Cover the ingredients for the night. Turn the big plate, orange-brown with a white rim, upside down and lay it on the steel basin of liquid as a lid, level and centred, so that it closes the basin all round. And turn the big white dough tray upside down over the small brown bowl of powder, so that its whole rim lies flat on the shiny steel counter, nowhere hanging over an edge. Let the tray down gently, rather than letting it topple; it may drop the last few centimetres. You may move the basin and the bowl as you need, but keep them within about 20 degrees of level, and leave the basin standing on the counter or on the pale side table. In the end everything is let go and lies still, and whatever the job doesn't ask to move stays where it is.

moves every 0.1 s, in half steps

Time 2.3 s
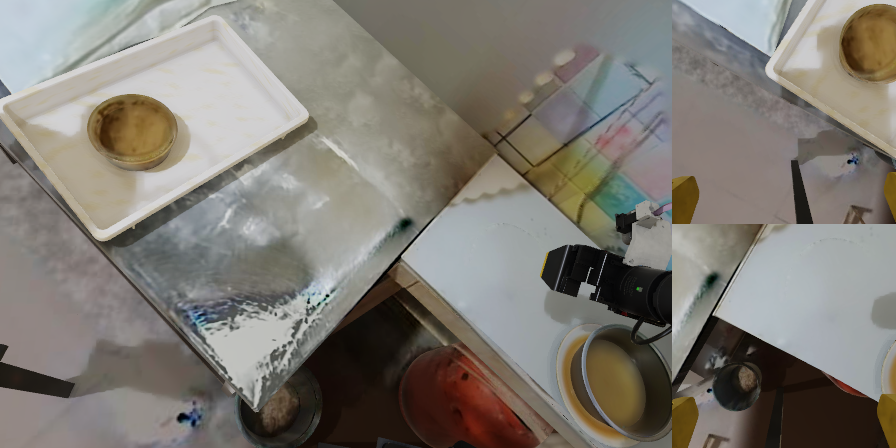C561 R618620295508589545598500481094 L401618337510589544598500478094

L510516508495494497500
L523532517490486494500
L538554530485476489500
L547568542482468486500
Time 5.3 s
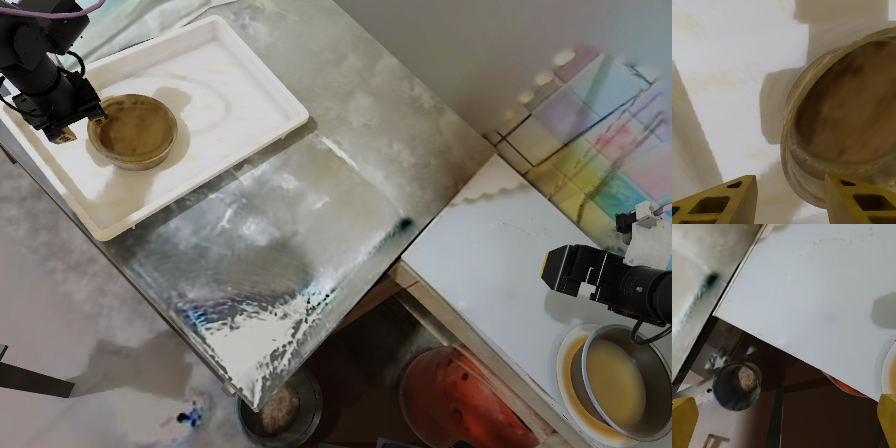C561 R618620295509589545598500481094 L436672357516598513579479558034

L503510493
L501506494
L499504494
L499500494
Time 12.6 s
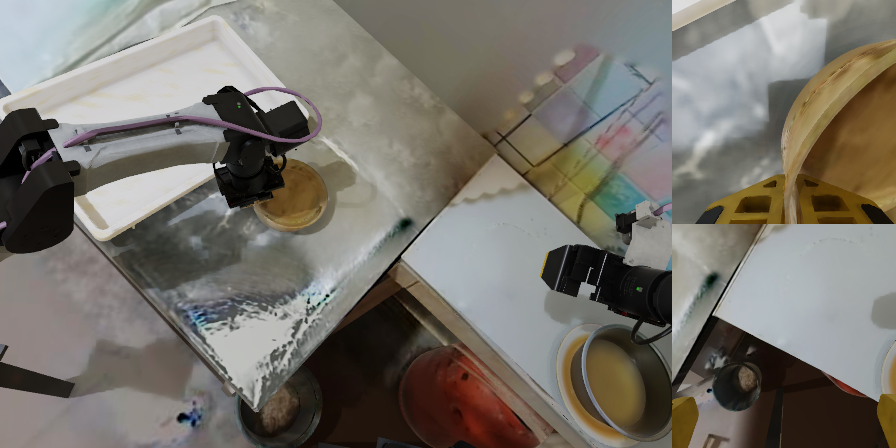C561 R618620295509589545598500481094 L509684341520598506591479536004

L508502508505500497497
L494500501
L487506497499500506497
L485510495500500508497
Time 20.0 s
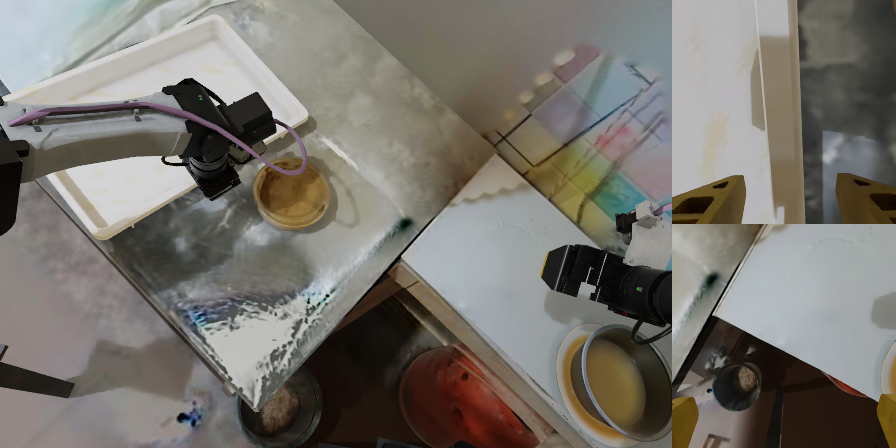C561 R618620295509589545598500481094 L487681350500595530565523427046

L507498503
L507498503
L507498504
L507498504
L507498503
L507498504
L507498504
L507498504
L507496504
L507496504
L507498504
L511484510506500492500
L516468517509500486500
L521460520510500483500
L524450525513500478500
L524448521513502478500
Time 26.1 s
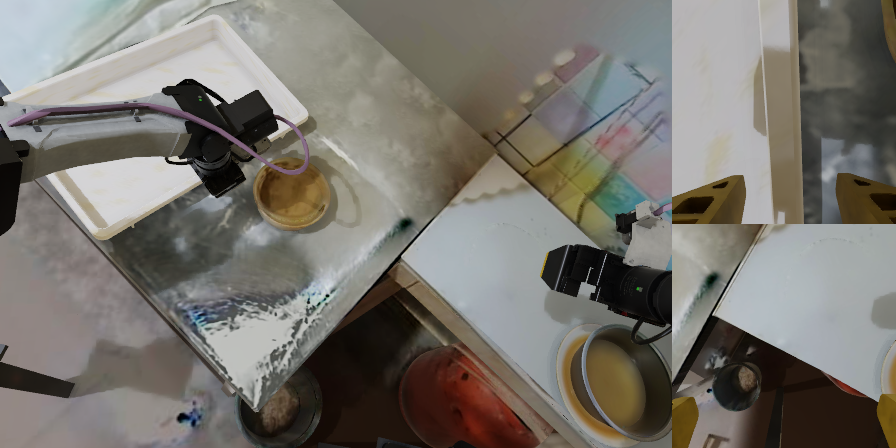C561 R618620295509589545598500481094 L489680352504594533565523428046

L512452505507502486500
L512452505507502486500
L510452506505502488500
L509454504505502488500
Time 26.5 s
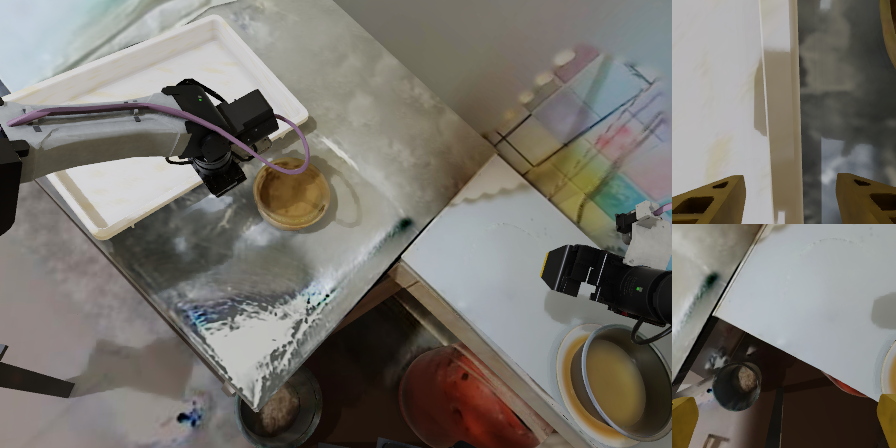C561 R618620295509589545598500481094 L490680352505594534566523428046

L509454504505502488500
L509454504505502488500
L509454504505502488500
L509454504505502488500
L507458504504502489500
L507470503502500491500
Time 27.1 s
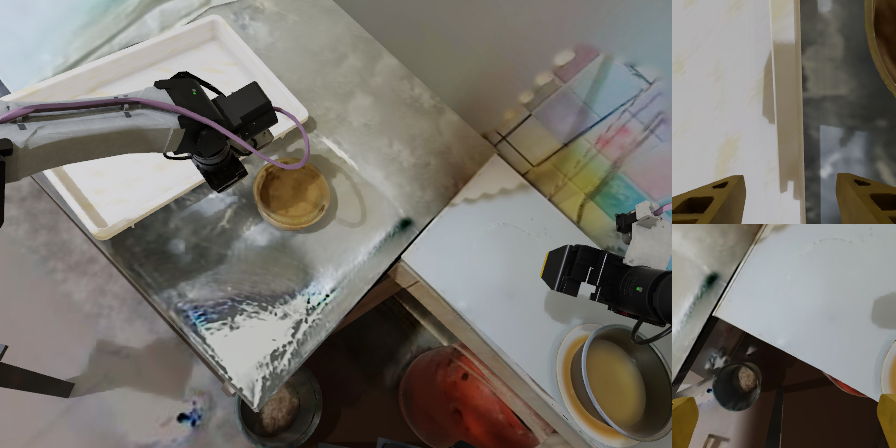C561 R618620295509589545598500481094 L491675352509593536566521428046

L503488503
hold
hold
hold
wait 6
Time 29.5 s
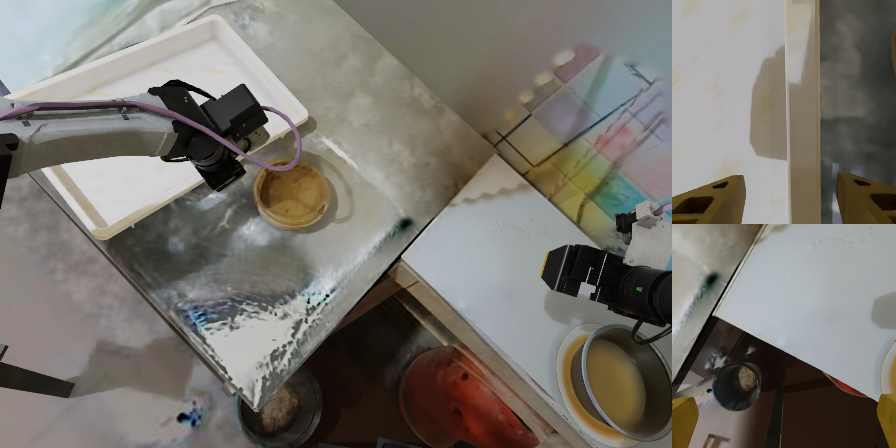C561 R618620295509589545598500481094 L491681356514591539568520429046

L485546489494502510500
L485544489494502510500
L485544489494500510500
L485544489494500510500
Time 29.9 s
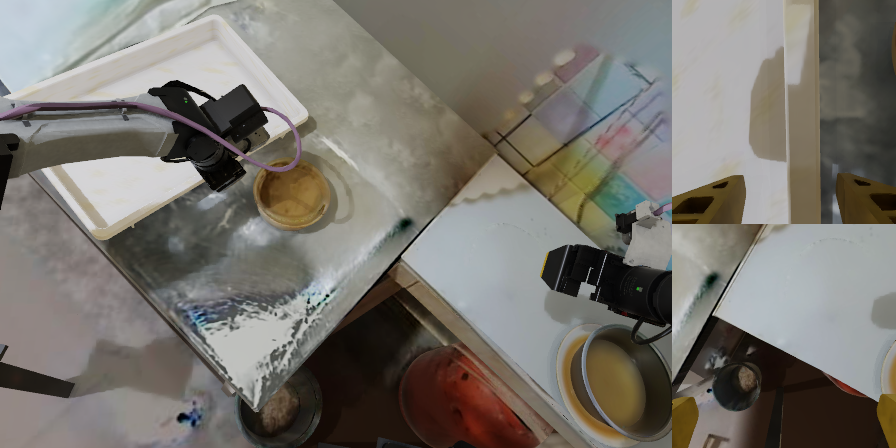C561 R618620295509589545598500481094 L491681356514591539567520429046

L485544489494500510500
L485544489494500510500
L485544489492500510500
L485544489492500510500
L485540489494500510500
L488532491496500507500
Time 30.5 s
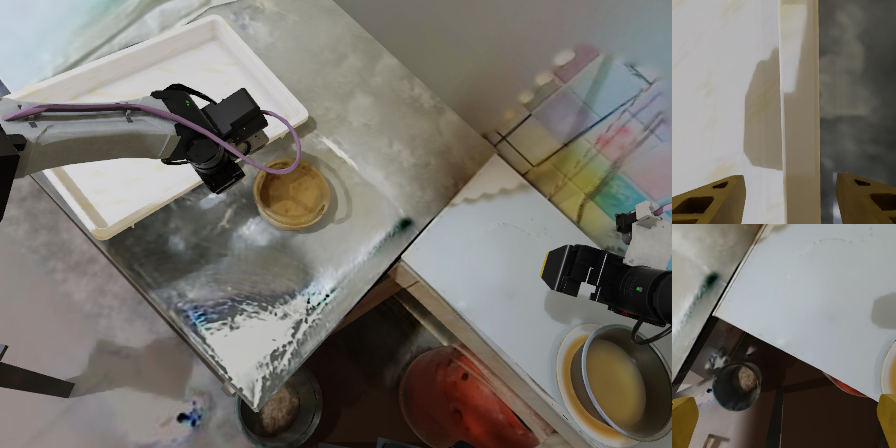C561 R618620295509589545598500481094 L490684356513592538567520429046

L488528491496500507500
L490524492496500507500
L490522494497500505500
L490522494497500505500
L490522494495500505500
L490522492496500507500
L490522492496500507500
L490522492495500505500
L490522494495500505500
L490522492496500507500
L490522492495500505500
L492522492495500505500
L488530491496500507500
L485536487494502510500
L485540487493502512500
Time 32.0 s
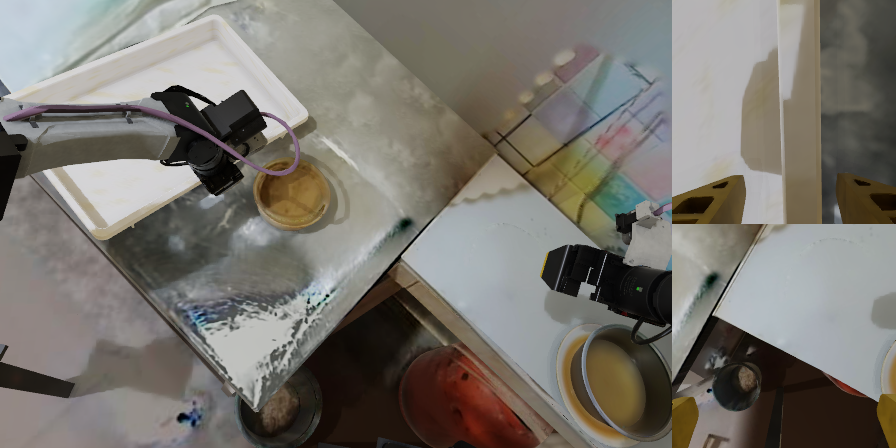C561 R618620295509589545598500481094 L490684355512592537567520429046

L485540487493502512500
L485536487494500510500
L487530489494500510500
L492514494497500505500
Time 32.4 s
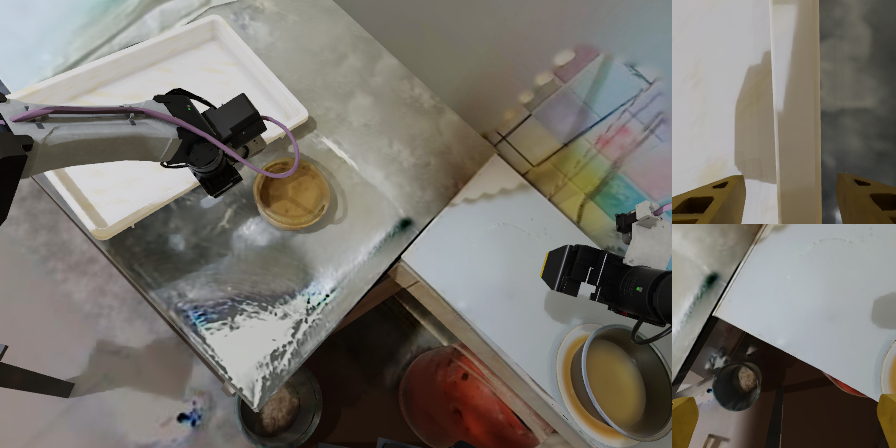C561 R618620295509589545598500481094 L489686355511593536566520428046

L497502497499500502500
L495504497
L495504497
L495504497
L495504497
L495504497
L495504497
L495504497
L497504497
L497504497
L497504497
L497504497
L497504497
L497504497
L498502499
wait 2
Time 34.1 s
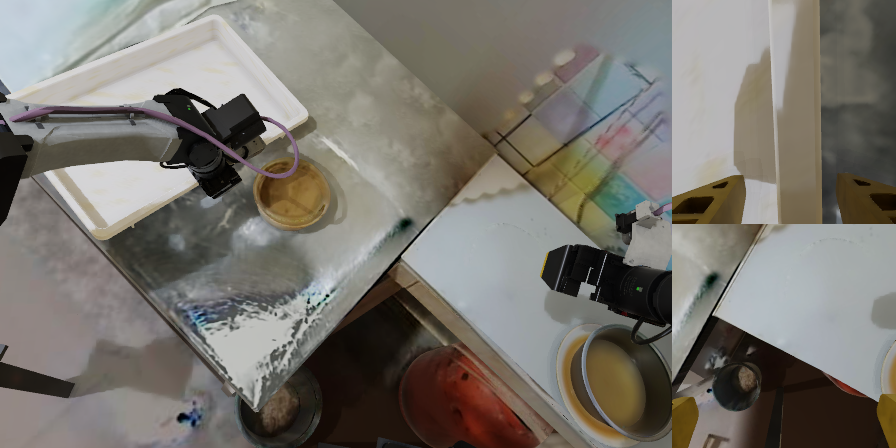C561 R618620295509589545598500481094 L489687355510593536566520428046

hold
hold
L500502500500500500460
L500502500500500500460
L500502500500500500474
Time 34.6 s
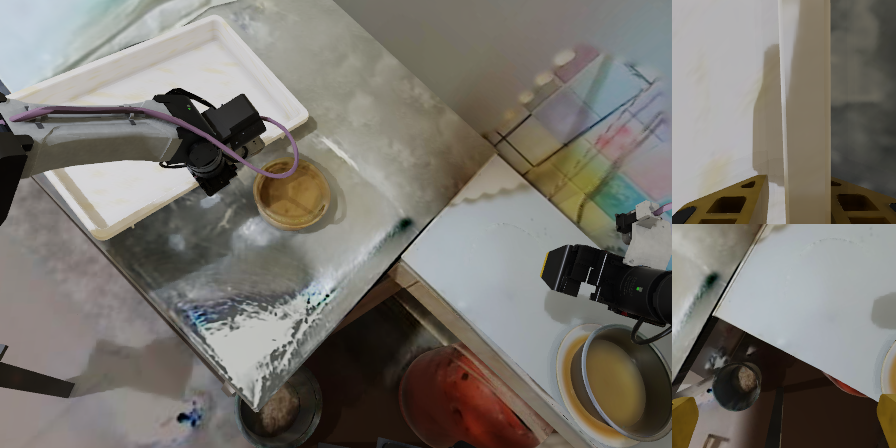C561 R618620295509589545598500481094 L488686355509593536566522428022

L503502497500500498478
L503502497500502498478
L503502497500502498478
L504482499499496496490
L505460503496492493490
L501426504495484487490
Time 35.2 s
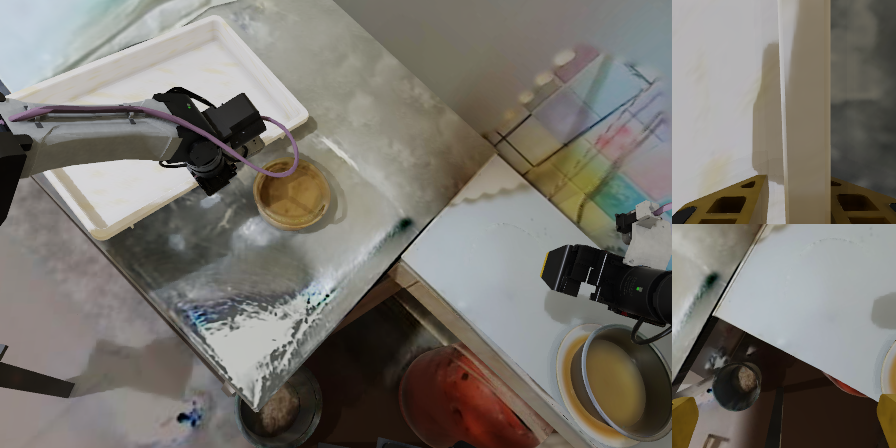C561 R618620295509589545598500481094 L488685355509593535567520428022

L497396507493476481490
L490364509494468473490
L481336508492460467490
L475312508495456460490
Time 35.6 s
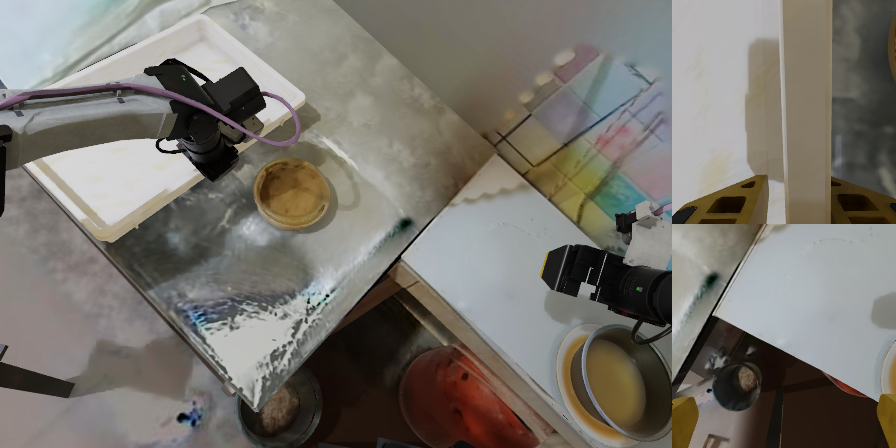C561 R618620295509589545598500481094 L488676354514596526576507435022

L473296508496454456490
L476290510503458452490
L481286515509460451490
L486286518515464449490
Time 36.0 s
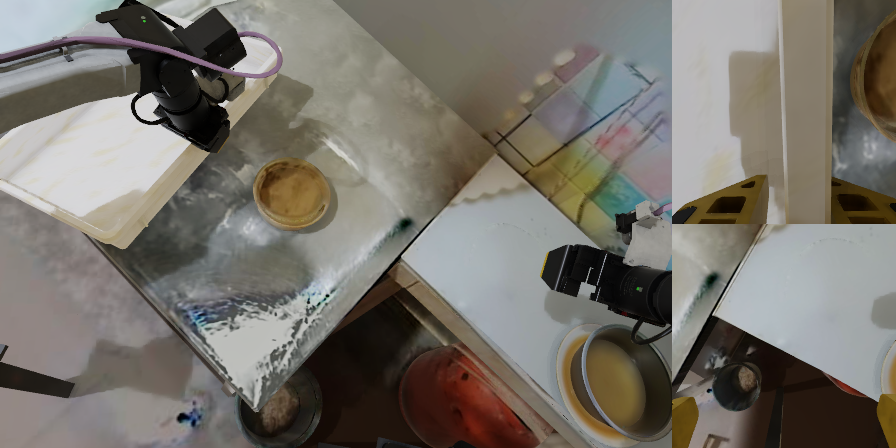C561 R618620295509589545598500481094 L485658354525595519588486454022

L489286523519466448490
L492288529524470445490
L493288530528470444490
L496286534531472441490
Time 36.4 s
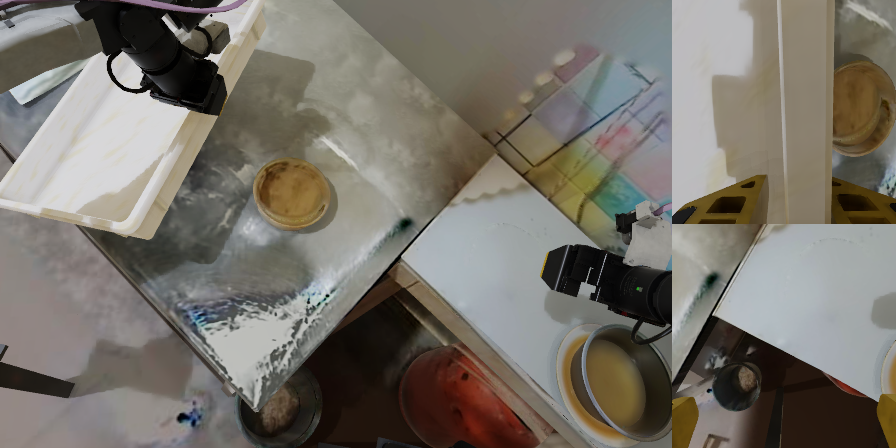C561 R618620295509589545598500481094 L485643357538590522590470468022

L501280537537474440490
L503274540543476437490
L506266544548478435490
L510256549556480431490
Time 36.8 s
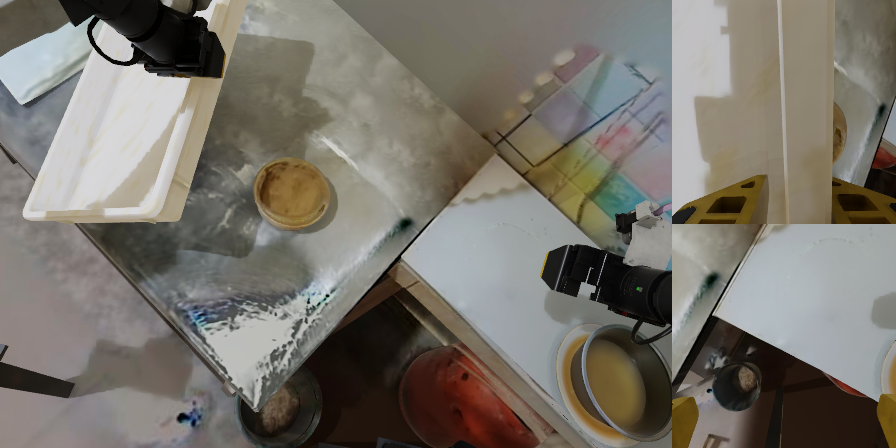C561 R618620295509589545598500481094 L485628362550581531587453482022

L512244551562482430490
L512234549567482429490
L511224545571484428490
L507216539575484425490
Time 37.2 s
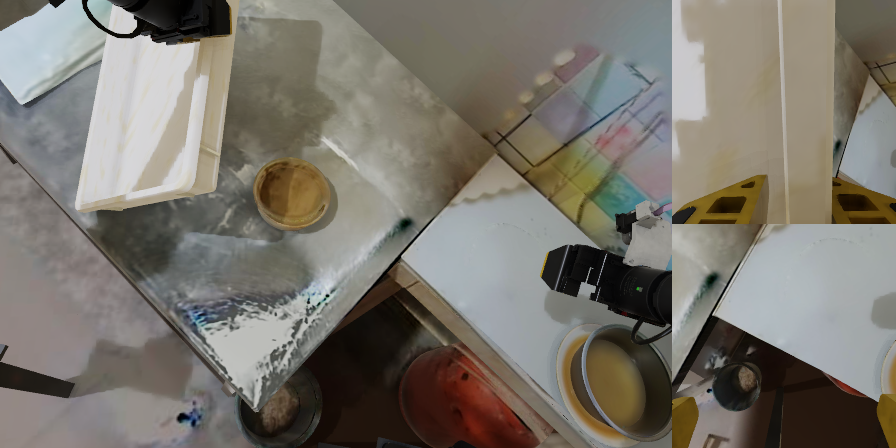C561 R618620295509589545598500481094 L487615369559568543579440486022

L502206534579484424490
L498196527582484423490
L492184520586484420490
L487174513589482417490
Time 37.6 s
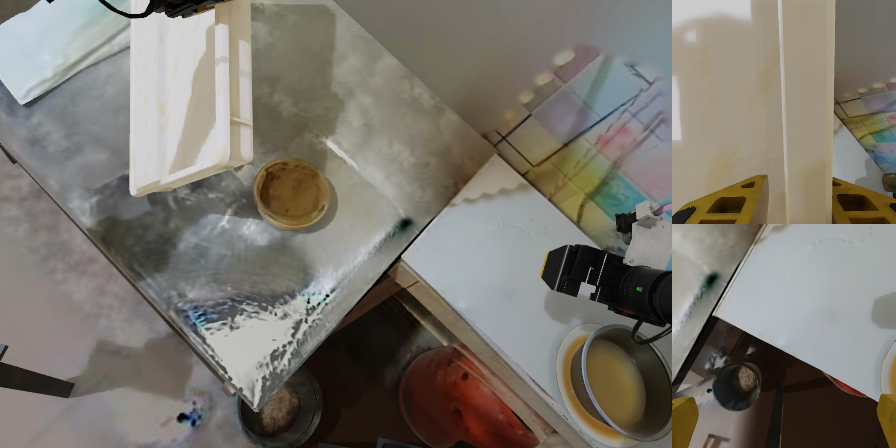C561 R618620295509589545598500481094 L490604376566552554569429485022

L482164504591482415490
L478162493592482412490
L473162482592482410490
L470168470589482407490
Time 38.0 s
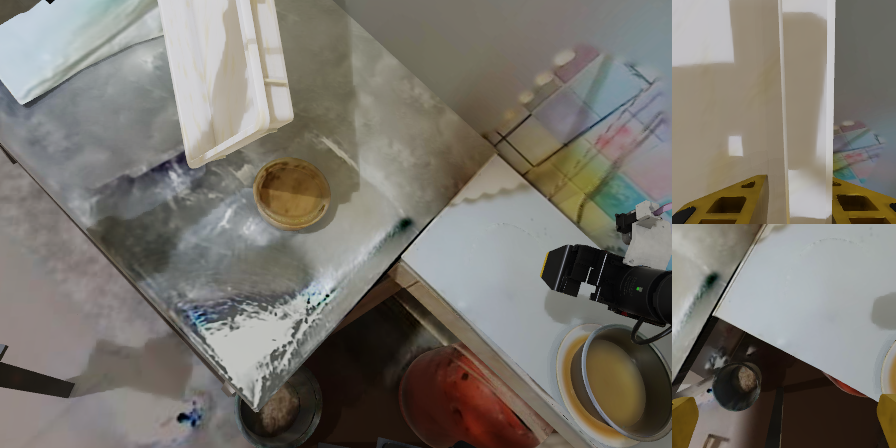C561 R618620295509589545598500481094 L493591383568531567555419481022

L469176458587484406490
L470186441584488404490
L469192429583490400490
L467204420580490397490
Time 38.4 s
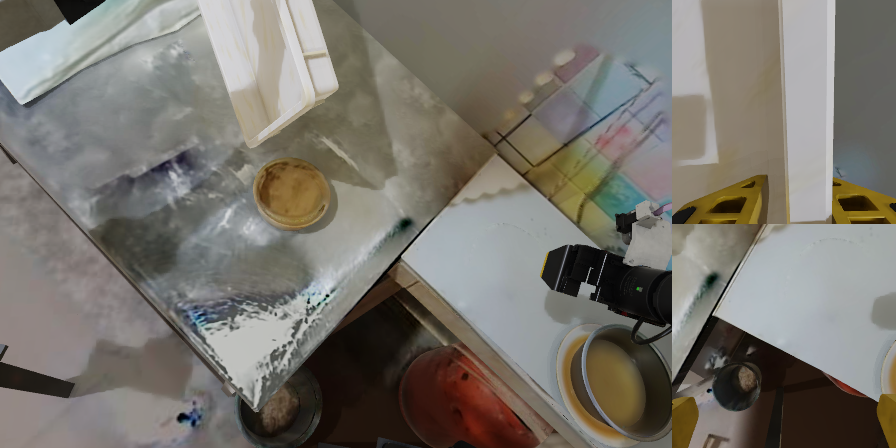C561 R618620295509589545598500481094 L498585386566511574540411478022

L460210411578490393490
L459224403575492390490
L457238395571494384490
L459264386566496380490
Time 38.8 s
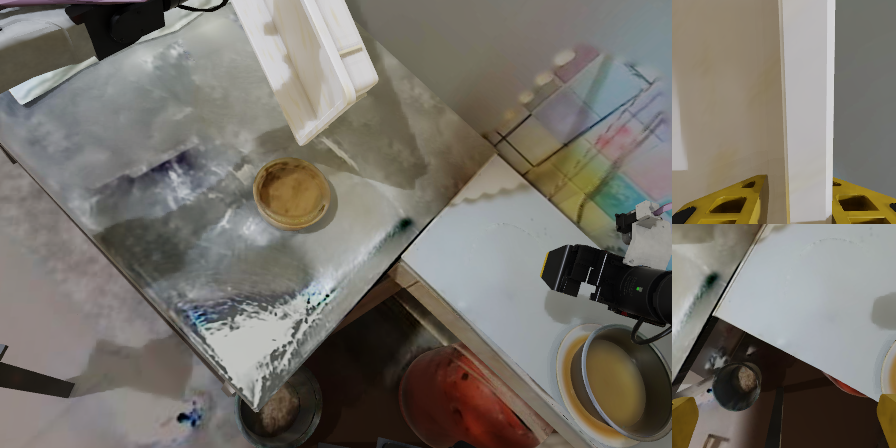C561 R618620295509589545598500481094 L503584385564498577527407476022

L463288377561498375490
L467324370554500370490
L473356360548502365490
L475388358542502365490
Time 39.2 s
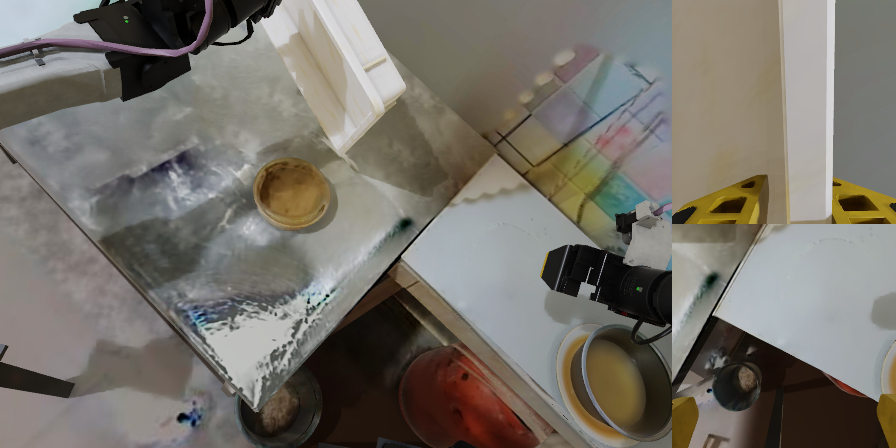C561 R618620295509589545598500481094 L509589382560487579512404476022

L475418358537502362490
L472442365533500363490
L472466371527500364490
L466478383526498368490
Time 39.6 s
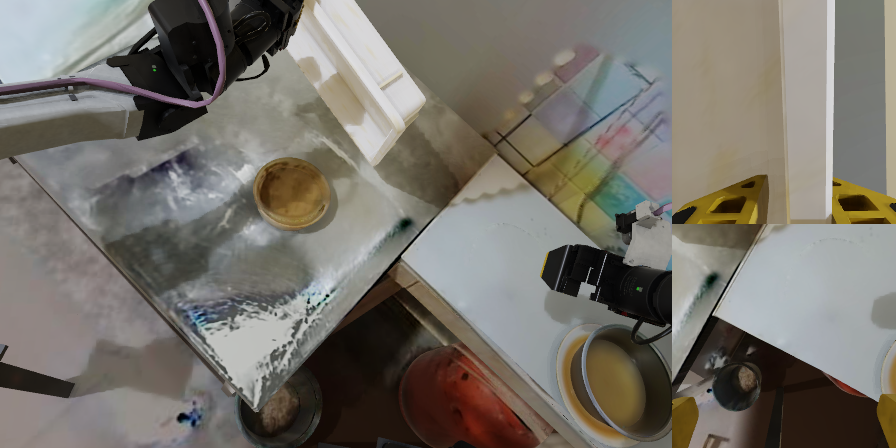C561 R618620295509589545598500481094 L512593377555480581499403476022

L466492393523498373490
L460496402524500383490
L455488412526500393490
L447466422528500403490
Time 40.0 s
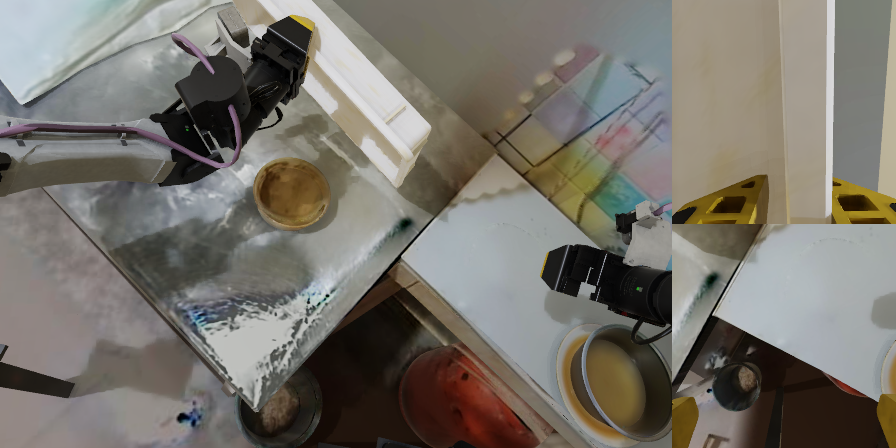C561 R618620295509589545598500481094 L517610373549475584486403479022

L439434432533500412490
L438400447533500422490
L443368458533500433490
L452362470528500444490
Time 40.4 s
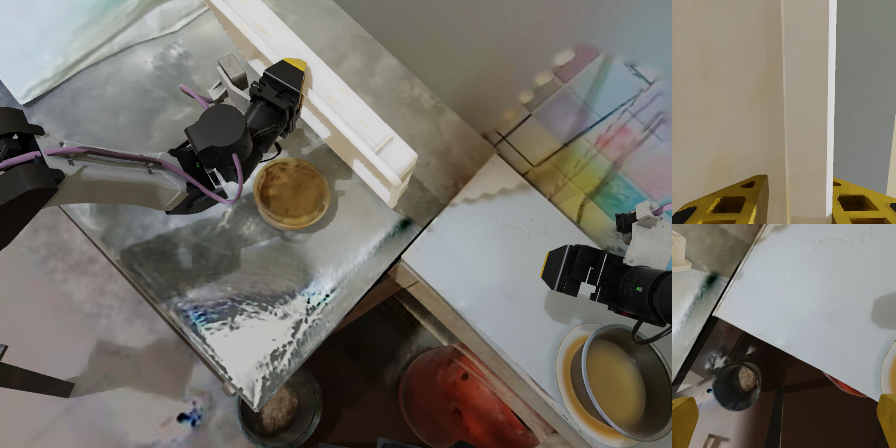C561 R618620295509589545598500481094 L518626370545476586483403482022

L466392477521500458490
L476424485514500472490
L486456491508498484490
L491482496502496491514
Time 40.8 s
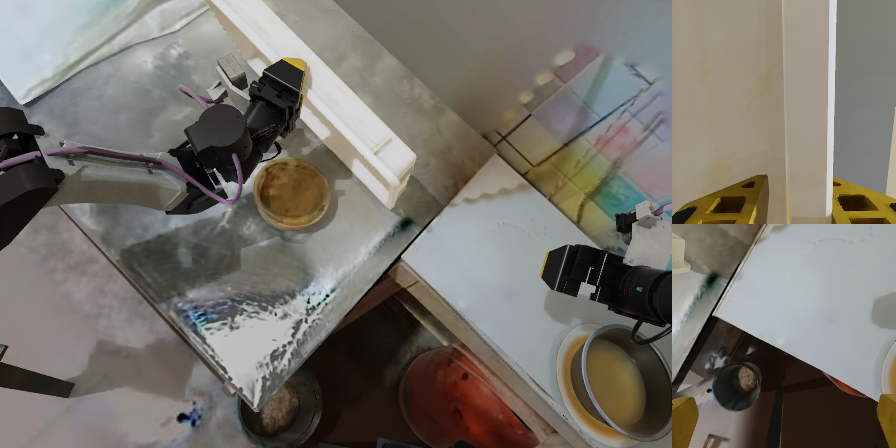C561 R618620295509589545598500481094 L517626370545476586482403482022

L496508499498496500512
L496506499498498500511
L497504497
L499500496
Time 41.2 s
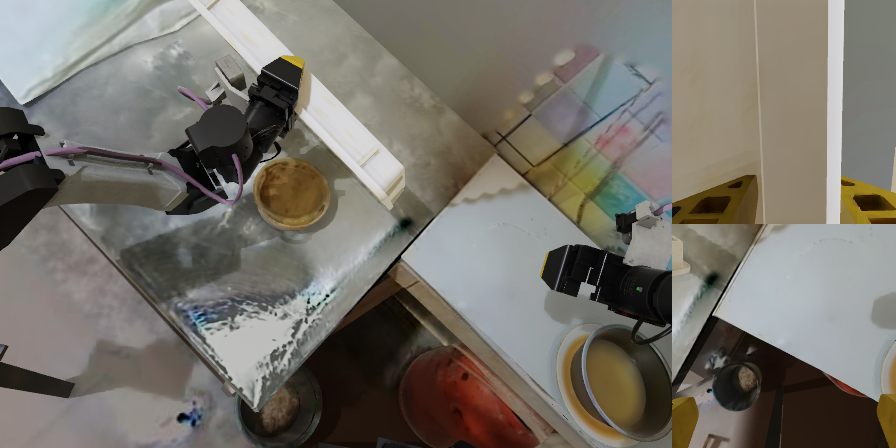C561 R618620295509589545598500481094 L517627371543477587483403483033

L501500494
L501498494
L499498494
L499498494
L499498494
L499498494
L499498494
L499496494
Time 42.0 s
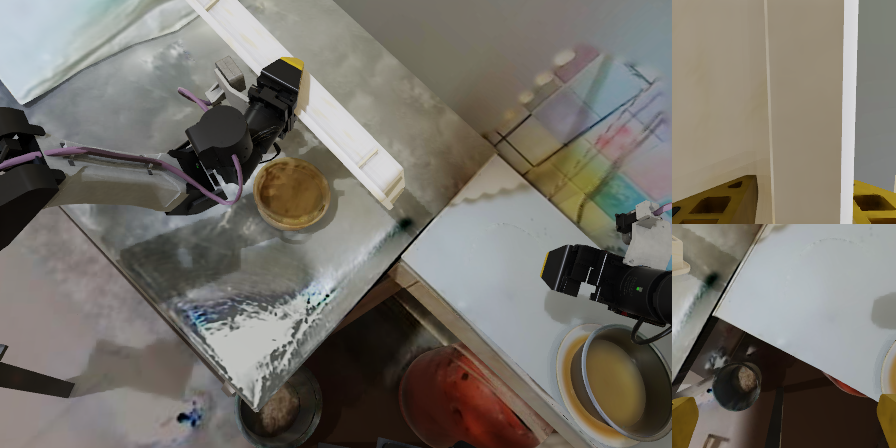C561 R618620295509589545598500481094 L517627370543478588484403483033

L499492496
L499492496
L501492496
L499492496
L489486486503500495507
L479482474503500495506
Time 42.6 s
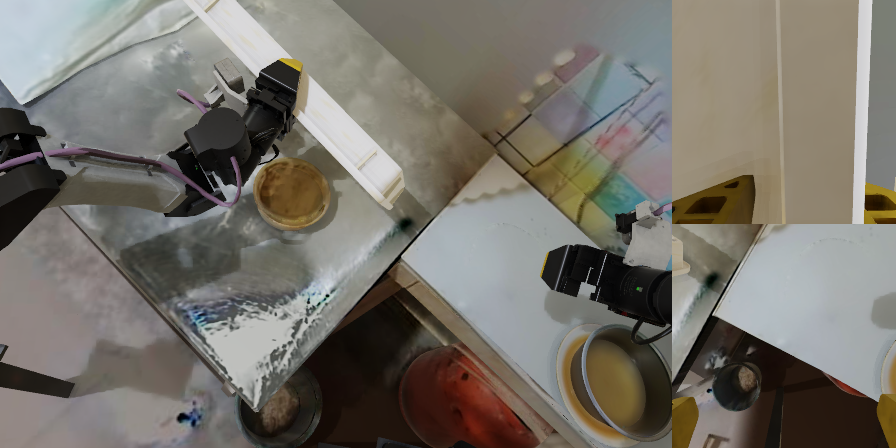C561 R618620295509589545598500481094 L516628370543478588484403483036

L461478458501500496519
L448460446499500494516
L438454439497502497525
L434450438495504495517
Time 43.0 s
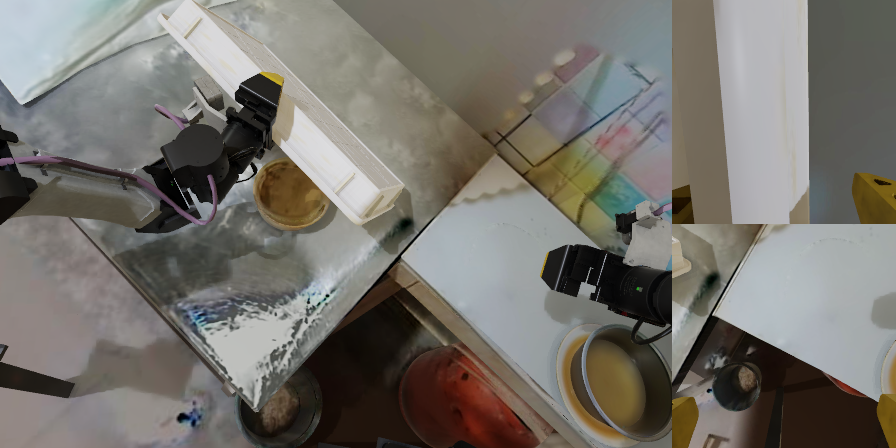C561 R618620295509589545598500481094 L510633363545484588489401488062

L439476442488506503525
L444494447485508508517
L452502452485510508515
L458510452485512508507
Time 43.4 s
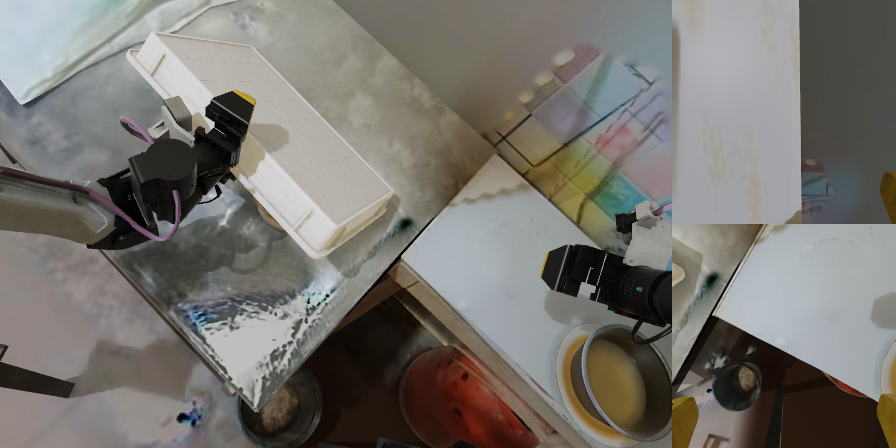C561 R618620295509589545598500481094 L500643355549502587502400501091

L466520459487512505500
L473532463487512505500
L484532475487512505500
L494528485485512506500
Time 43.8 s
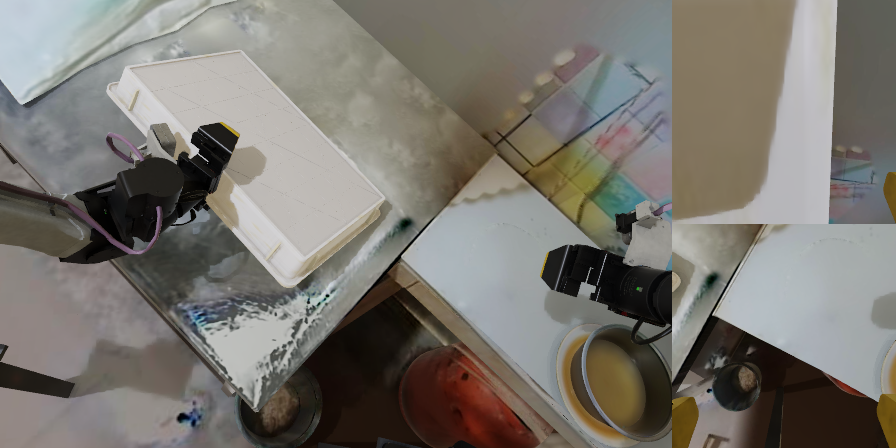C561 R618620295509589545598500481094 L494660348553523581517403516094

L503522493484512504500
L508526498485512506500
L506536501481510508500
L507544503480508513500
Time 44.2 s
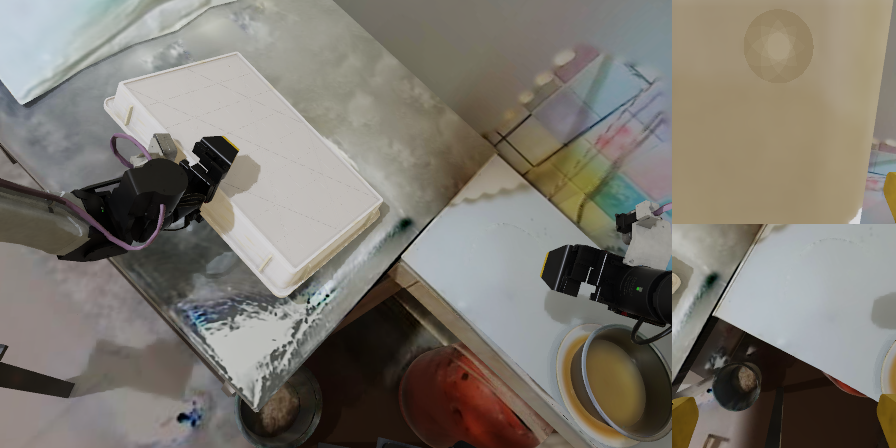C561 R618620295509589545598500481094 L494669346556536575526407526094

L505552503479506517500
L505550505480506519500
L507538504482504519500
L507530504481504517500
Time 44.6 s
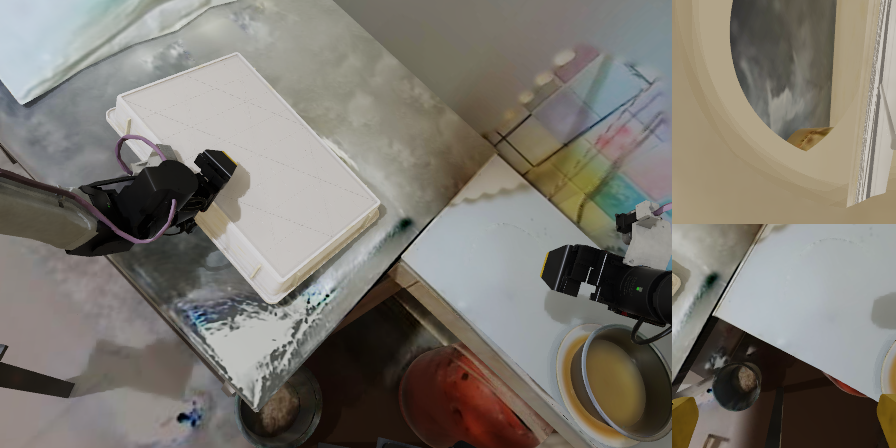C561 R618620295509589545598500481094 L491680345552552568537415536094

L511510504490502509500
L511502504495502503500
L509500504
L509500504
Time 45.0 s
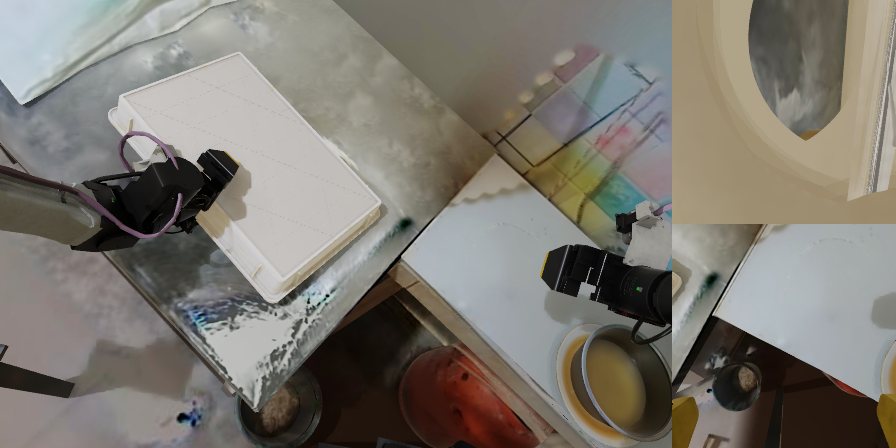C561 R618620295509589545598500481094 L492681345550556566540417539094

L509500504
L509500504
L509500504
L509500504
L507498503
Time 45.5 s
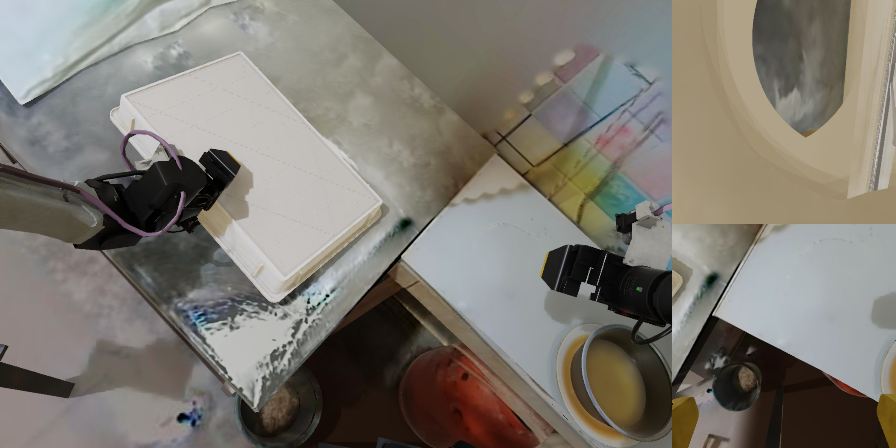C561 R618620295509589545598500481094 L492681345550557566541418540094

L505498503
L502498501
L502498501
L502498501
hold
hold
L502498501
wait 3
L500498500500500500500
L497500497499500502500
L492500492495500505500
L487502487494500508500
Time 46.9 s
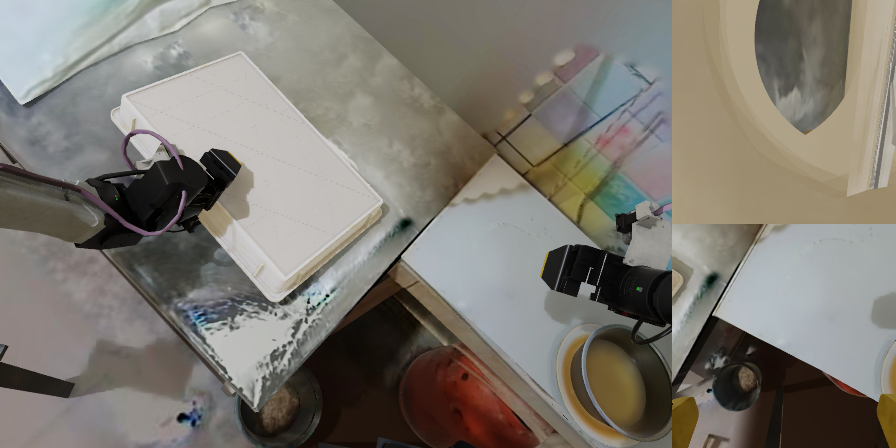C561 R618620295509589545598500481094 L492681345550557565541418540094

L481504482490500511500
L476506477487500513500
L470508470487500513500
L464506468487500513500
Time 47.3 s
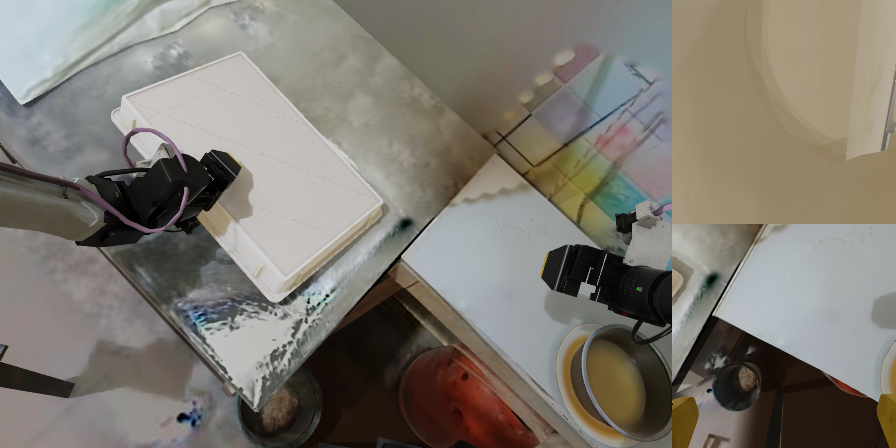C561 R618620295509589545598500481094 L492682344548561563544421543094

L458506463489498513500
L452504462491498512500
L446500455492498510500
L443496452496498509500
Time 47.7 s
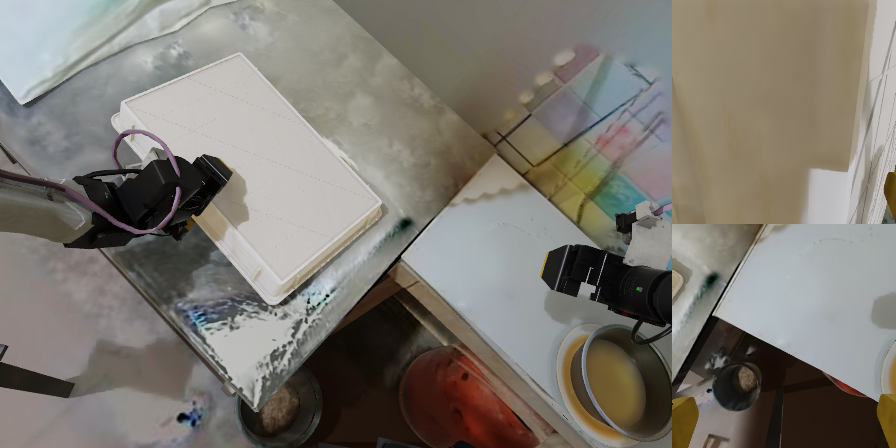C561 R618620295509589545598500481094 L488682341547565560546424546094

L442488446496498509500
L437480443496498509500
L438460445499498506500
L439440449503496503500
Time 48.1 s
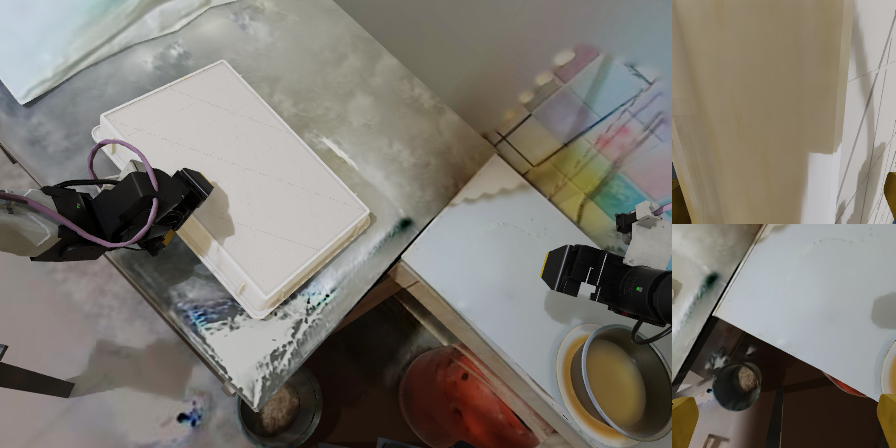C561 R618620295509589545598500481094 L480682331544570556550429549094

L447416459506494501500
L458400469508494498500
L455424474503494505500
L456446480500492510500
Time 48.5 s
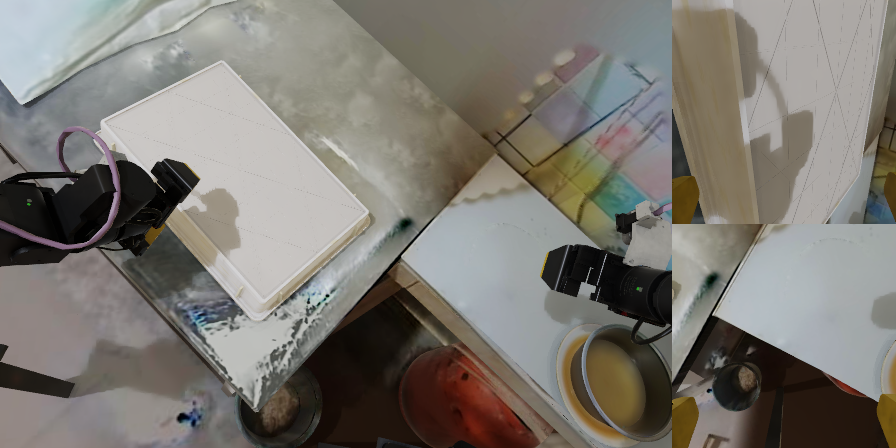C561 R618620295509589545598500481094 L477667327548566558547425547094

L464466486501494512500
L469476489500494510500
L471486492502494508500
L476490495502494508500
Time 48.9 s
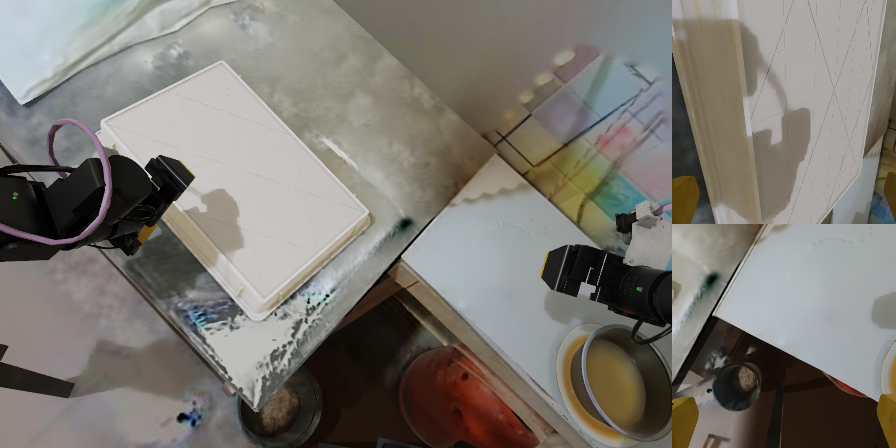C561 R618620295509589545598500481094 L475664326546568557549427548094

L481488496503494505500
L483486498505494503500
L484484500506494501500
L484486500507494503500
L484486500507494503500
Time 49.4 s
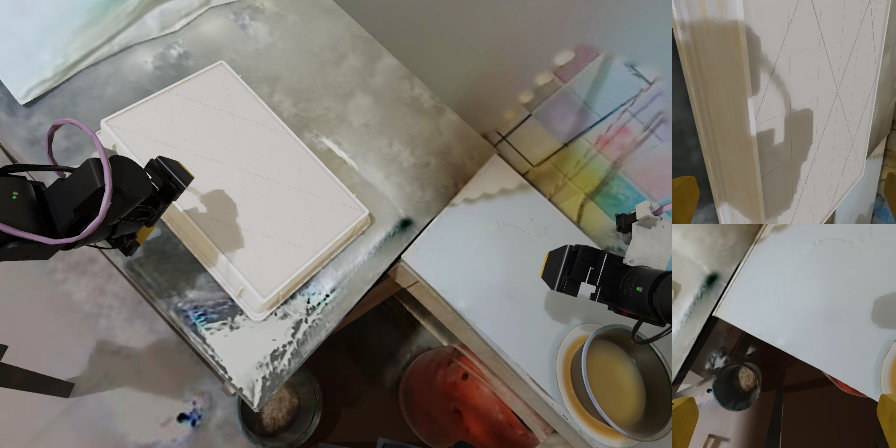C561 R618620295509589545598500481094 L474664325545569556549428549094

L484484500506494501500
L485486497504496501500
L485486497504496501500
L485486497504496501500
L485486497504496501500
L485486497504496501500
L485488499504496501500
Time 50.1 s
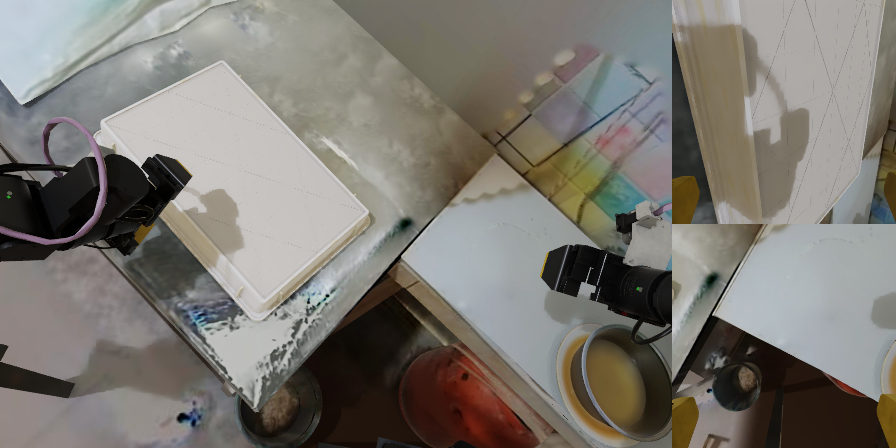C561 R618620295509589545598500481094 L474662325545568557548427548094

L488496501505496503500
L492504500
L493508497
L493508497
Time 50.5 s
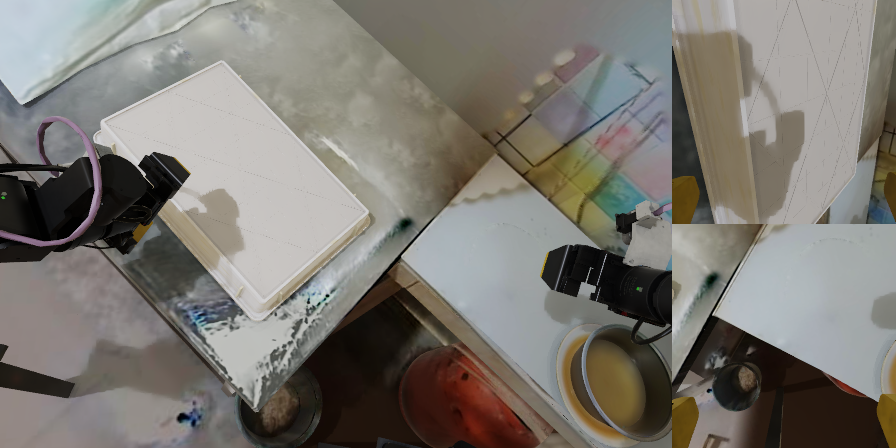C561 R618620295509589545598500481094 L473661325545567559548426548094

L494508499
L494508499
L494508499
L494508499
L494508499
L494508499
L496508499
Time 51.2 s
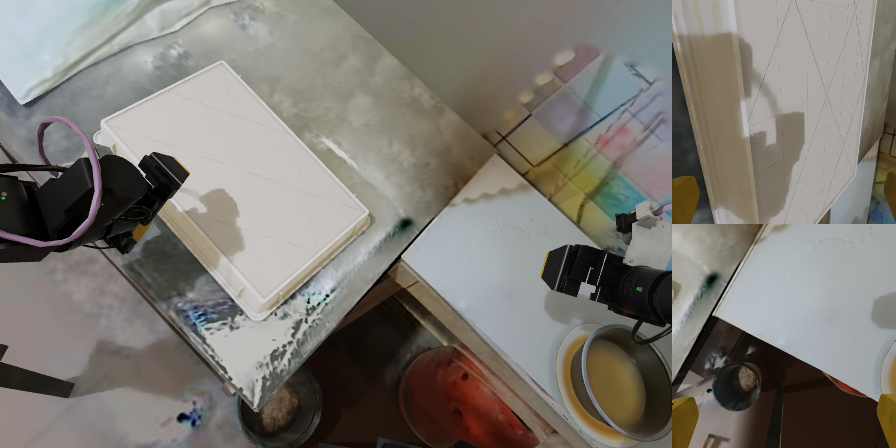C561 R618620295509589545598500481094 L473661326544567559548426548094

R515516492495500497500 L495508497
R530530487490502494500 L495508497
R548552476483502490500 L495508497
R563564471478502487500 L497508497
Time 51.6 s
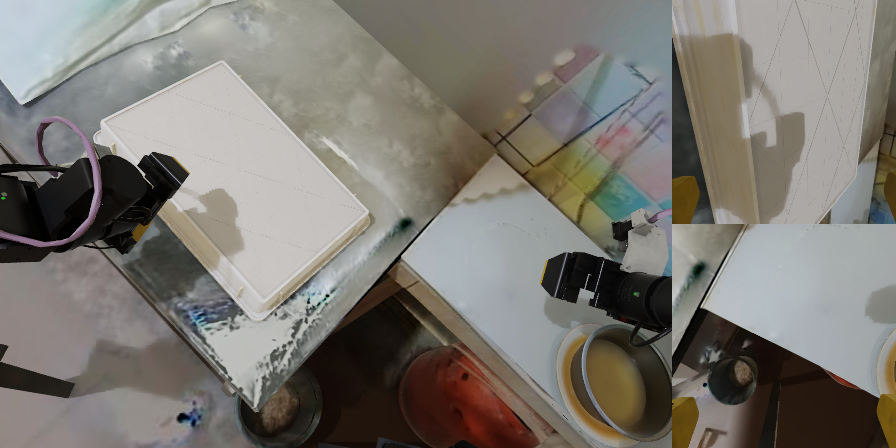C561 R622626293510591540598498479094 L473662326544567560548427548094

R578576465475500483484 L497508497
R588582463473498480484 L498506499
R593588459470498478477 L498504499
R595590459470496478485
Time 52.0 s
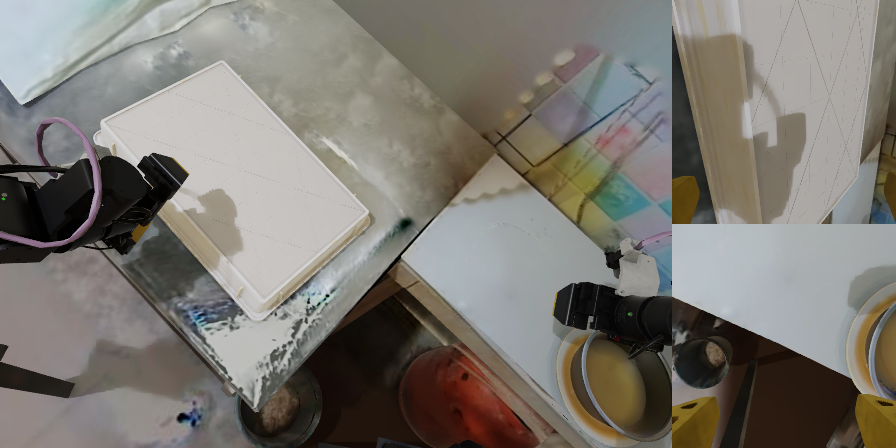C561 R634639285517595526597489478068 L473662325544568559549427548094

R597588457470496478478 L500504498
R598586454470494478485 L500504498
R598586454468494479478 L500504498
R598586452468494479485 L500504498
